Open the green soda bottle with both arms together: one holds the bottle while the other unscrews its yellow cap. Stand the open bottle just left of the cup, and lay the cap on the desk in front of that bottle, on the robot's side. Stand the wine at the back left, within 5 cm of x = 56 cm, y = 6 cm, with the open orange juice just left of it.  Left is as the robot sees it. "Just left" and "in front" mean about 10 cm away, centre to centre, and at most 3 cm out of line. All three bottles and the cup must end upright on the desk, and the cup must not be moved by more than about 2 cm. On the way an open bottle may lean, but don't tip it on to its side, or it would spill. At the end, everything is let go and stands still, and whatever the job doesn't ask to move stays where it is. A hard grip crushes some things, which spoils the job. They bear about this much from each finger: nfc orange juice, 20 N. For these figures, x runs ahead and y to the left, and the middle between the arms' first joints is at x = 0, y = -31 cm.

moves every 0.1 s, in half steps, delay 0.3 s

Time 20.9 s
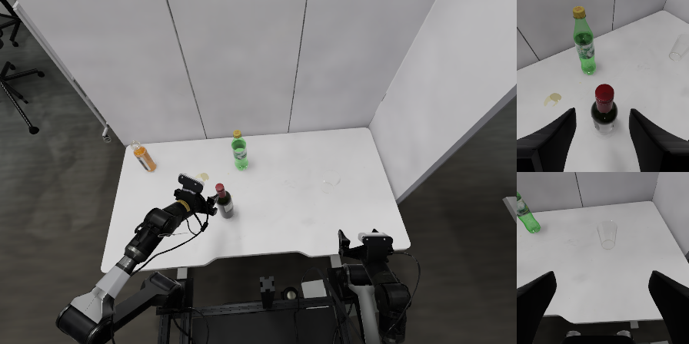C560 R570706317492550586599509504099 L454700347535565567588502453056

hold
L510514517
L519532533
L529548550
L533560557
L531556553
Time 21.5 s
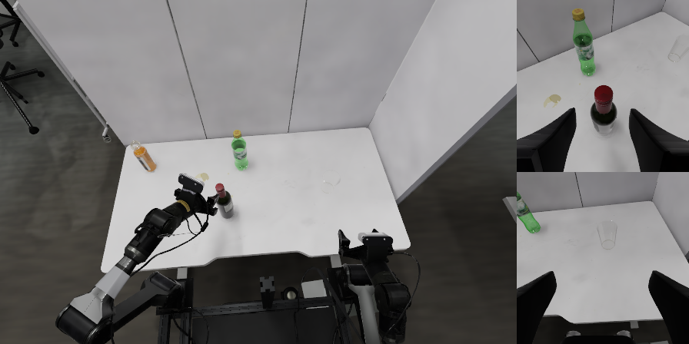C560 R570706317492550586599509504099 L455700349536564568588502453056

L524546545
L519532533
L514526526
L510520517
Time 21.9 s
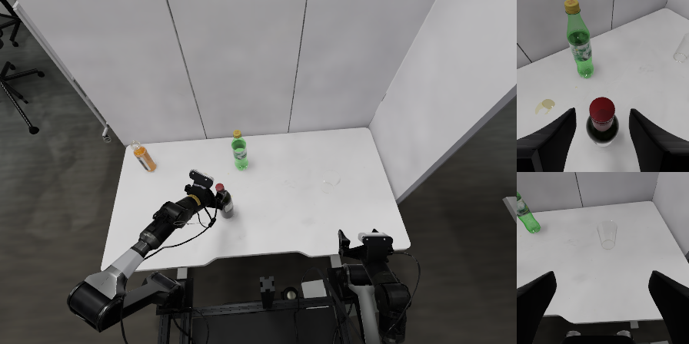C560 R570706317492550586599509504099 L460709357535565567588501452056

L505516512
L504510507500500500460
L503508505500500500460
L501508504500500500460
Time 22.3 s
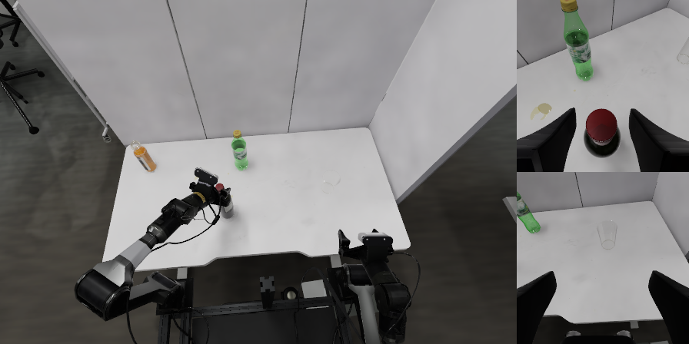C560 R570706317492550586599509504099 L462712360535565567588501452056

L501508504500500500471
L501508504500500500471
L501508502500500500471
L500488502
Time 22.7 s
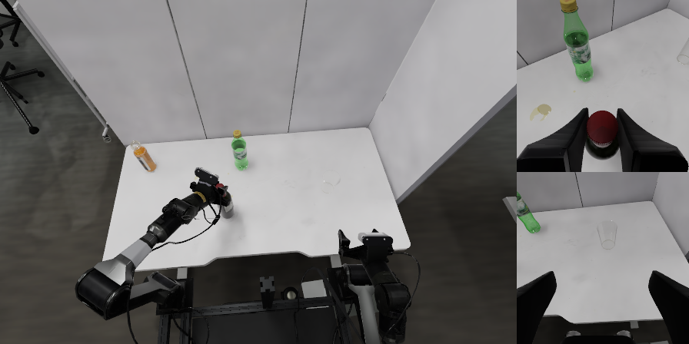C560 R570706317492550586599509504099 L462712360536565568588501452029

L500468502
L500450502
L501432502
L501434504507500496490
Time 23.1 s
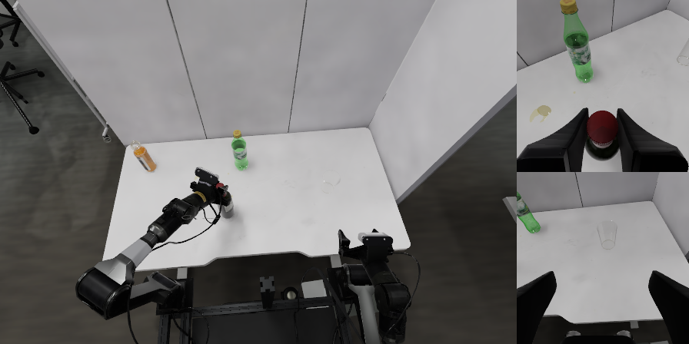C560 R570706317492550586599509504099 L462712360535565567588502452029

L504436509512500493490
L507436514517500490490
L508436516517500490490
L506436516519500490490
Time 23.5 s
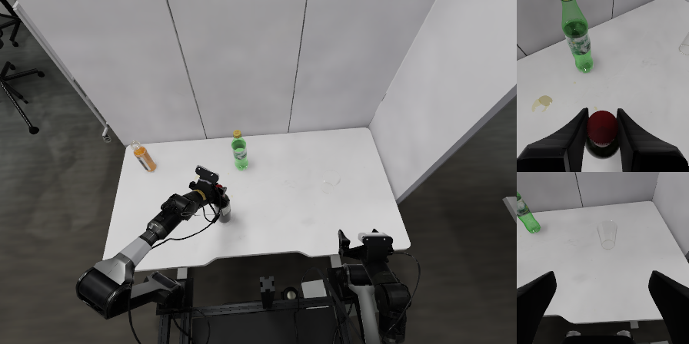C560 R570706317492550586599509504099 L461712358533571562588502452029

L506436516519498490490
L507442514517498490490
L505452514514498491490
L504470509510500494490
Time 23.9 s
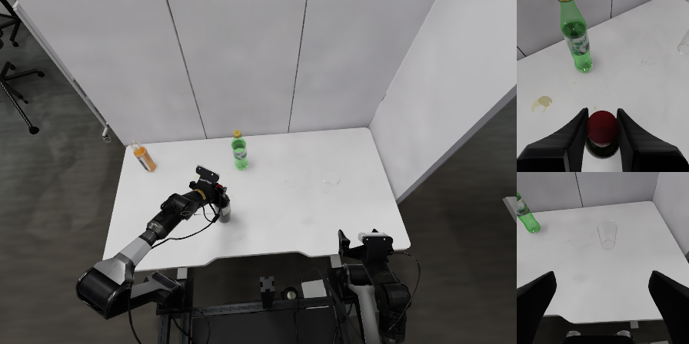C560 R570706317492550586599509504099 L461710359533571562587502451029

L501486504507500498490
L500496502
hold
hold
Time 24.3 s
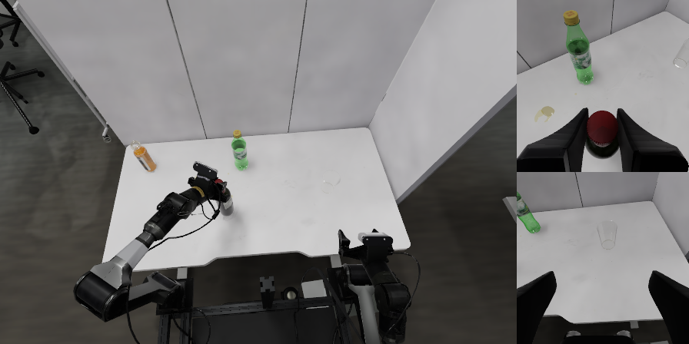C560 R570706317492550586599509504099 L462704360536565567588501452029

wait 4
L477502519498492500490
L454502538498482500490
L456500537500482502490
L452500544500482502490
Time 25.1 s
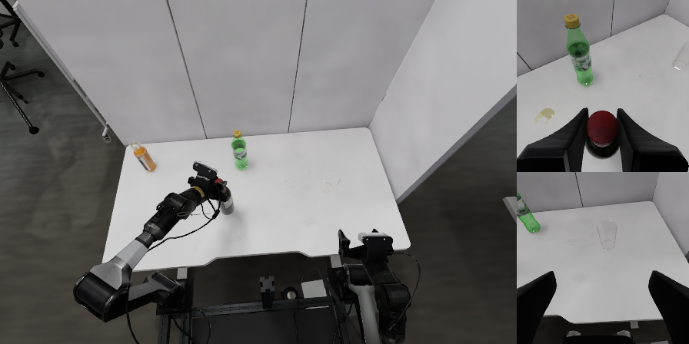C560 R570706317492550586599509504099 L462704361535565567588501453029

L447498551500478500490
L436498559500476498490
L452498546500482498490
L454496546500482498490
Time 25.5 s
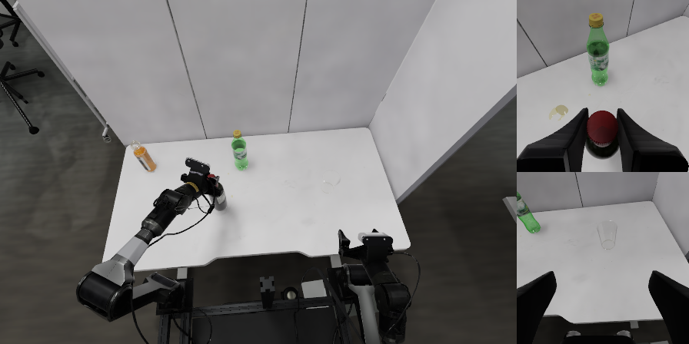C560 R570706317492550586599509504099 L453705367527565571593502463029

L449496551499480498490
L440496560499476498490
L454498545499482498490
L452498544499484498490
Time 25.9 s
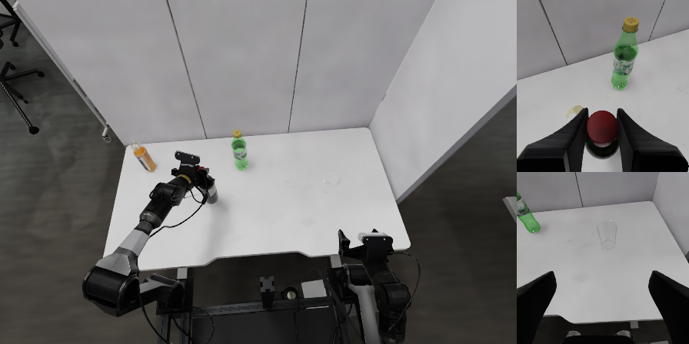C560 R570706317492550586599509504099 L444704375519565574596503473029

L443500548498482500490
L437500557500480500490
L451498542500486500490
L451498542500486500490
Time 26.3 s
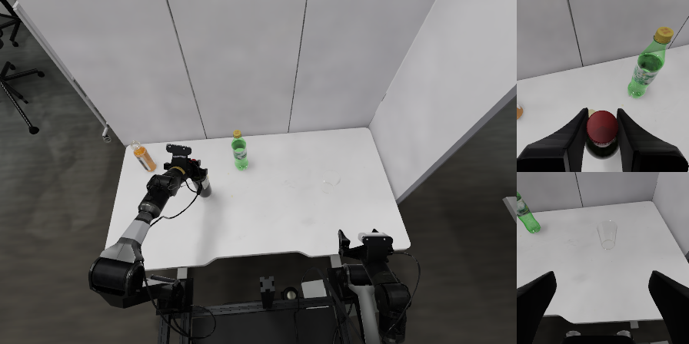C560 R570706317492550586599509504099 L435704383511565575599502484029

L445496548500484500490
L437496557500482498490
L453496542500486498490
L449496541498488500490
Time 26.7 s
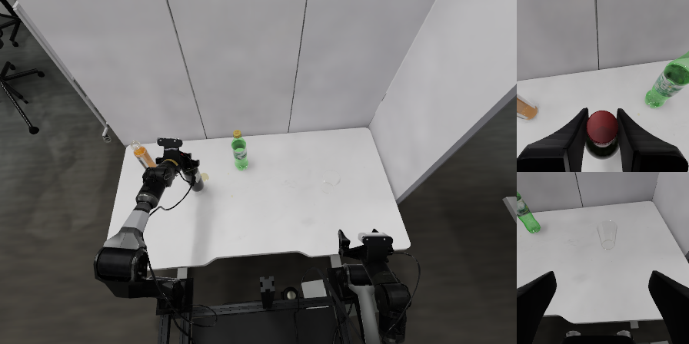C560 R570706317492550586599509504099 L426705390504565576600502493029

L444498546498486500490
L436498552498484500490
L452496538500488500490
L449496539500488500490
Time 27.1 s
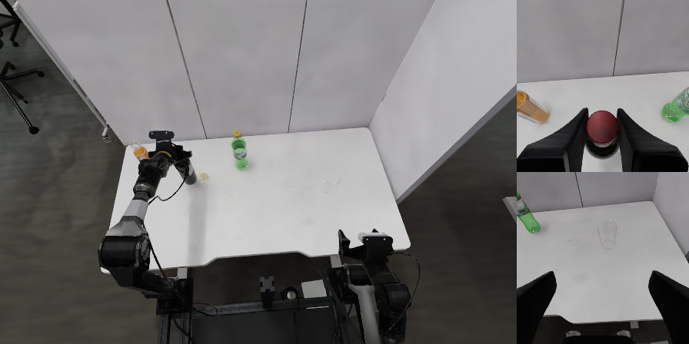C560 R570706317492550586599509504099 L417704398498565576600502501029

L444496544499488498490
L434494552499486498490
L450494537500490498490
L450492537500490500490
